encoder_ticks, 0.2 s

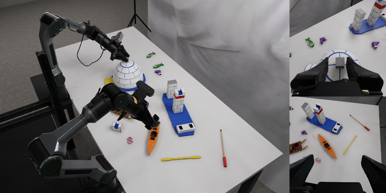R joints -7 49 -56 0 66 0, 209 -264 296, 58 10 -80, 16 -99 0, 100. L joints 20 98 -52 -70 44 110, 392 279 160, 59 -50 -64, -64 -76 0, 38. Camera -127 -825 1009, 36 63 -69, 86 -50 0
1965,2606,1410,2052,2803,2052,100,2272,3158,1458,1255,2543,3295,38

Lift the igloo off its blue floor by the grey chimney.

1965,2606,1410,2052,2803,2052,100,2266,3164,1456,1256,2546,3296,38
